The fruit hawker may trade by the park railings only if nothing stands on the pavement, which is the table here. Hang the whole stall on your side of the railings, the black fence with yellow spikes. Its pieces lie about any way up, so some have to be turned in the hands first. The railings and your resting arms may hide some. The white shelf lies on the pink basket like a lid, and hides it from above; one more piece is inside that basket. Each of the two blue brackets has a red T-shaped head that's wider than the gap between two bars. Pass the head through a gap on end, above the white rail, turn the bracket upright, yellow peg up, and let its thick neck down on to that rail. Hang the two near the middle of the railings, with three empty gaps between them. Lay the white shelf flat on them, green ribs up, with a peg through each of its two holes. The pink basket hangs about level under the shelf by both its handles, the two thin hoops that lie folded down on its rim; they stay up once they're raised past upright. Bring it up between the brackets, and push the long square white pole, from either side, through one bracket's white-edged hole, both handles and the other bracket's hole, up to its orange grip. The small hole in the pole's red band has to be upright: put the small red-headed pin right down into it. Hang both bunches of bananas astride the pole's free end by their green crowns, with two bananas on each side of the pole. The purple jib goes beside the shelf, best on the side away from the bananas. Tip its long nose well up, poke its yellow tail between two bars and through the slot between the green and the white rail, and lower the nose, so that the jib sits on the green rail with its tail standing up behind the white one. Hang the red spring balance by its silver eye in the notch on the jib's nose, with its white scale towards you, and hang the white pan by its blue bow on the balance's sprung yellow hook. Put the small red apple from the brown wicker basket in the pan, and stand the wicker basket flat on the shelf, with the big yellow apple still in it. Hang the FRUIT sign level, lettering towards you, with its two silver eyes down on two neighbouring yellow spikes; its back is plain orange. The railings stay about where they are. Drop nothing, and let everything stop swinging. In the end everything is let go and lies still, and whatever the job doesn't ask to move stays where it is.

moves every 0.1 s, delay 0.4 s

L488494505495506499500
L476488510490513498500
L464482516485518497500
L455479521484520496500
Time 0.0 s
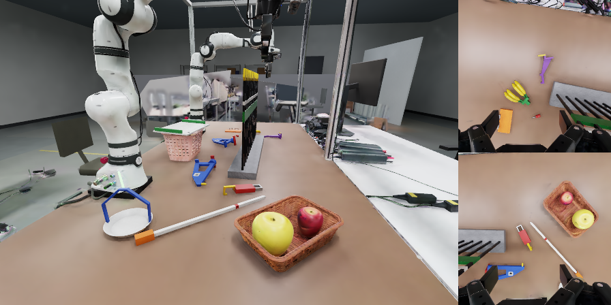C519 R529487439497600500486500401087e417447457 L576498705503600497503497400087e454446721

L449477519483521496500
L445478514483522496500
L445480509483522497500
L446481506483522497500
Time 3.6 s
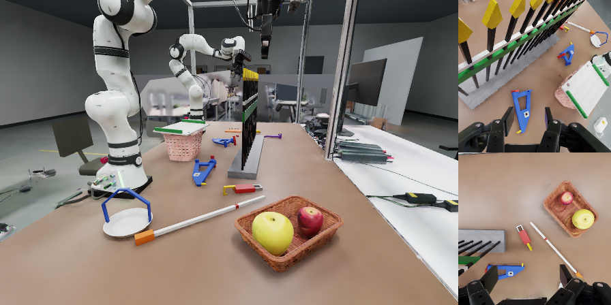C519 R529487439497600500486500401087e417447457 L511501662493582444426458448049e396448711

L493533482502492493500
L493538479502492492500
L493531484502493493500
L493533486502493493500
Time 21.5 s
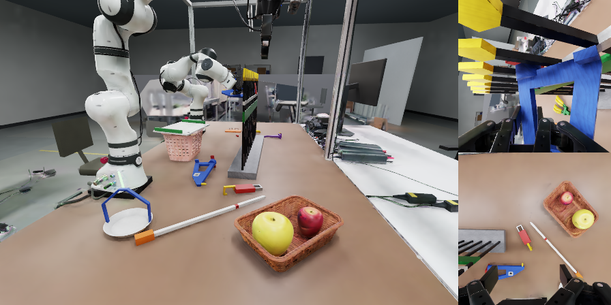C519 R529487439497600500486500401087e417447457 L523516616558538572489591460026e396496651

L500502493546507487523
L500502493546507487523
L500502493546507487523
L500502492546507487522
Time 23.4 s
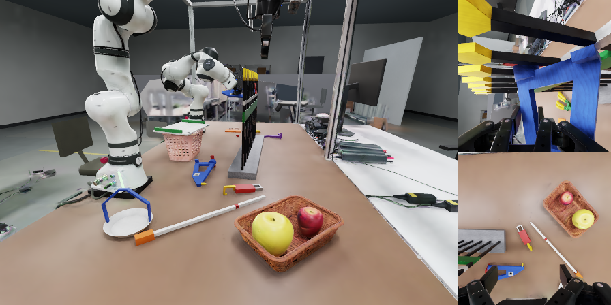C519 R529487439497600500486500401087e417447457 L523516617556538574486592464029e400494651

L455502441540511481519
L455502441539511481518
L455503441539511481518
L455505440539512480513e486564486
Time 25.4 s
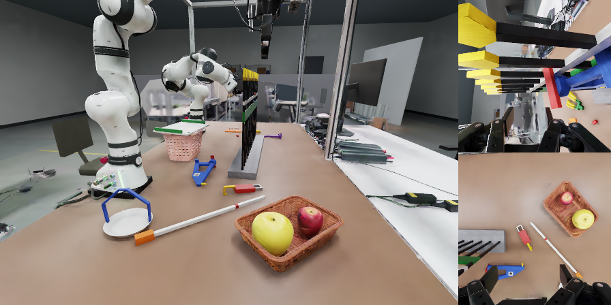C519 R529487439497600500486500401087e417447457 L523512615556530577487595473049e402495649

hold
hold
hold
L498496497
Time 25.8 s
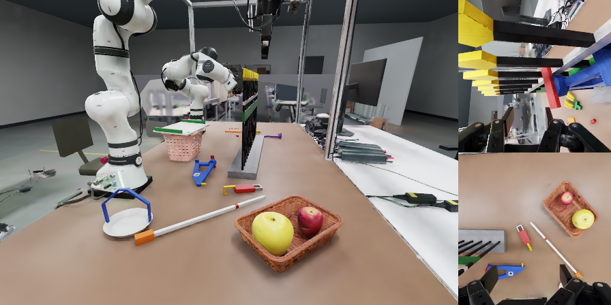C519 R529487439497600500486500401087e417447457 L524513615556532576485595472049e402493650

L496492494
L492489490
L489485487
L479483483
L470482482
L475486486
L474487486
L476487488502497500500
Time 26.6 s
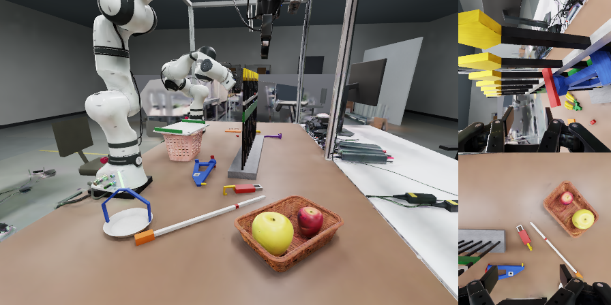C519 R529487439497600500486500401087e417447457 L522511613558532575485595472049e401493650

L477487488502497500500
L483490491
L486491491
L488493493
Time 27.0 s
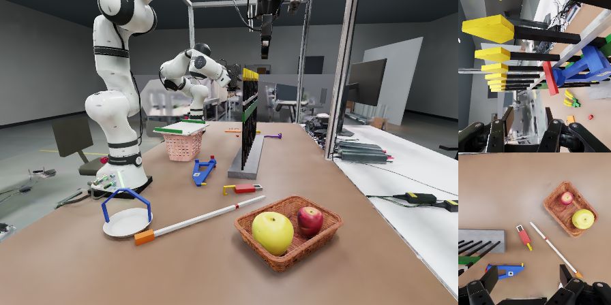C519 R529487439497600500486500401087e417447457 L515508609558532575485595472049e400493651

L488493493
L489494493
L489494493
L490495493
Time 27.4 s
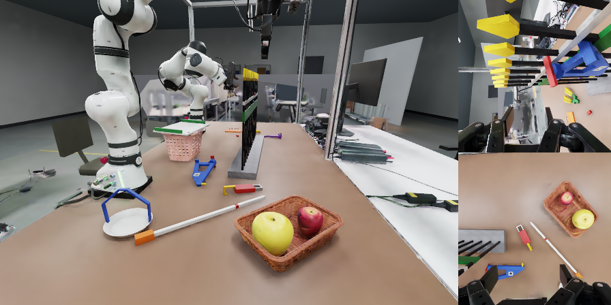C519 R529487439497600500486500401087e417447457 L510505606558532575484595472049e400493651

L490495493
L492496494
L495497496
L497498497
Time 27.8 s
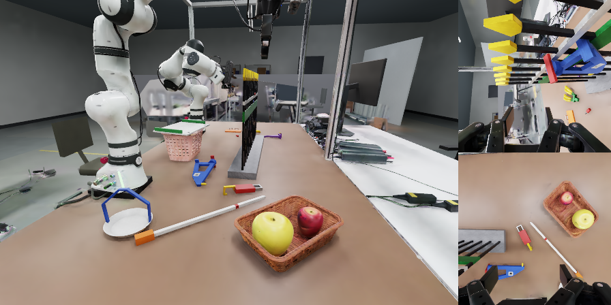C519 R529487439497600500486500401087e417447457 L507504604558532575484595472049e400493651

L498499498
L498499498
L498499498
L499499497
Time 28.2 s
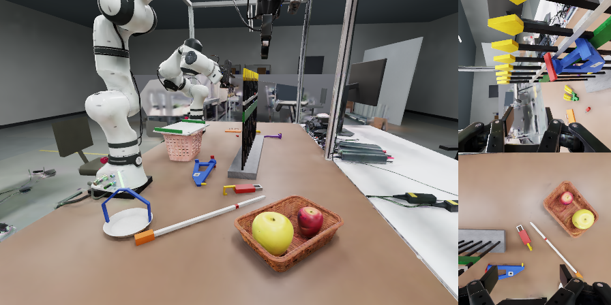C519 R529487439497600500486500401087e417447457 L505503603558531575484595472049e401493650

L499500497
L499500498
hold
hold
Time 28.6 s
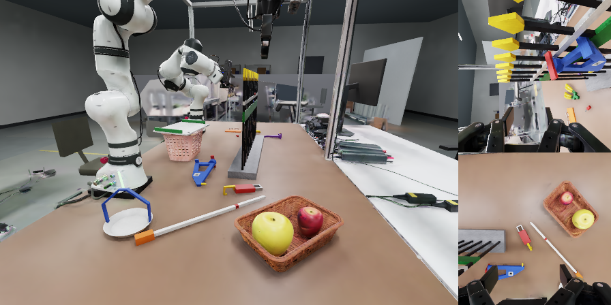C519 R529487439497600500486500401087e417447457 L505503603557531577485595473049e402494650

hold
hold
hold
hold
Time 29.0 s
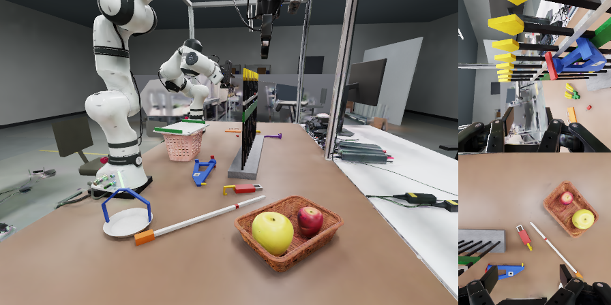C519 R529487439497600500486500401087e417447457 L505503603556530577486595473049e403495649

L492500508492498504500
L484500515485495508500
L476499522479493511500
L472498526475491512500
L469500527473490514500
L467503526473490515500
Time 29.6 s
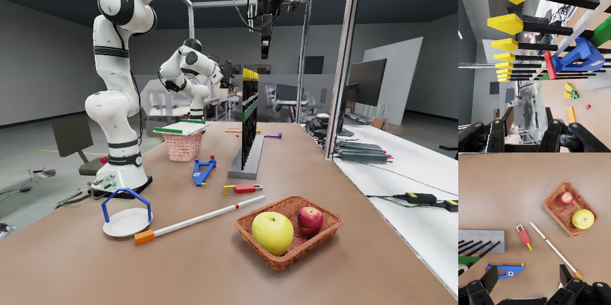C519 R529487439497600500486500401087e417447457 L504504603555534577484594470049e403493650

L467506524474489516500
L466507523475489516500
L466507521477489517500
L465507520477488518500
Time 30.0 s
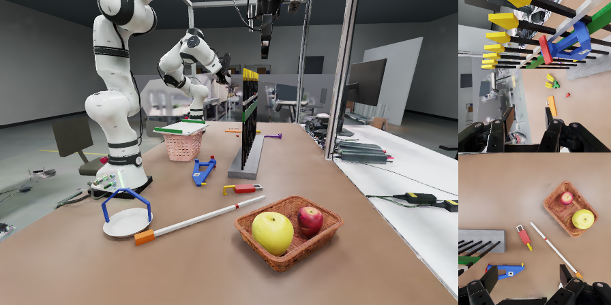C519 R529487439497600500486500401087e417447457 L496501609543556571477582448049e401484655

L465507519478488518500
L465506518479488519500
L465505516480487520500
L464505515480487521500
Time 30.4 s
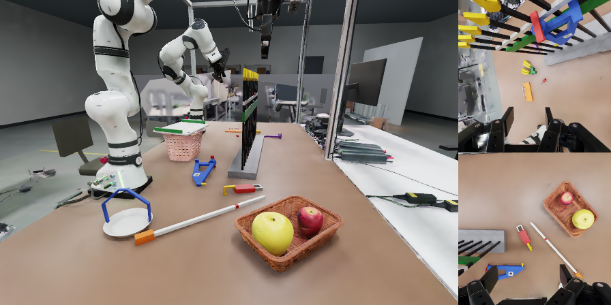C519 R529487439497600500486500401087e417447457 L487500615527577559471564429049e399473664

L465504514481487521500
L465503513482487522500
L465502512484488523500
L466502511485488524500
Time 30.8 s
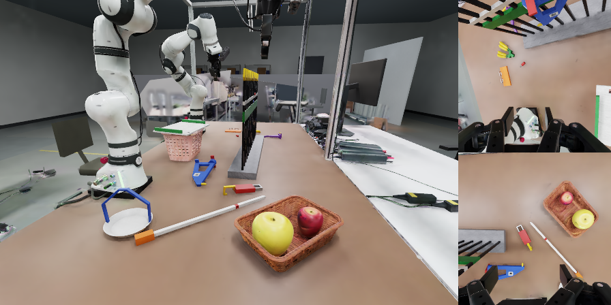C519 R529487439497600500486500401087e417447457 L478499618509589546470546417049e398465672

L467502510486488524500
L468501510486488525500
L469500509487488525500
L470500508488488525500
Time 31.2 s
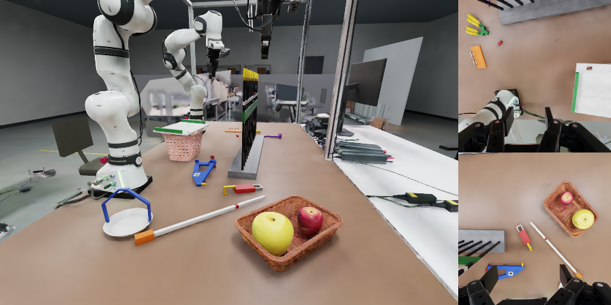C519 R529487439497600500486500401087e417447457 L469497622486595529471524407049e399458681

L472500507490488526500
L473500506491489526500e509487523
L474500505492490527500
L475499504492490528500
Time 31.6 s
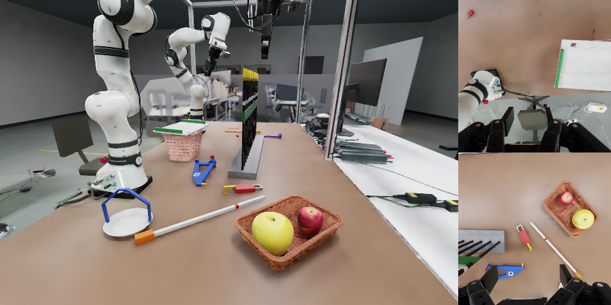C519 R529487439497600500486500401087e417447457 L461494624462592512477503403049e400454688

L476498503493490528500
L478498503493491529500
L480497502494492529500
L480497502495492529500
